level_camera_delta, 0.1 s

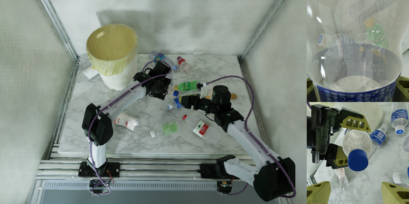R 155 730 416, -77 38 51, 62 62 48, 56. L 73 769 488, 41 83 37, 34 -52 79, 53. Camera 953, 1 88 48, 100 -1 0

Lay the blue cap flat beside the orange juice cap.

R471512529503504500500 L500500500500500500460
